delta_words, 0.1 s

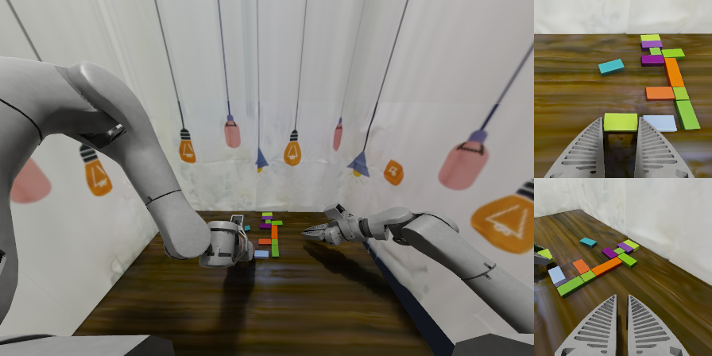R 173 515 486, -57 64 51, 66 0 75, 15. L -91 543 418, 2 82 57, 100 0 -3, 54. Base. Camera 585, 0 45 89, 100 -1 0

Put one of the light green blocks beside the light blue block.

R right 0 tipaway 0 open 2 L down 5 near 3 ccw 2 close 10 B500500500
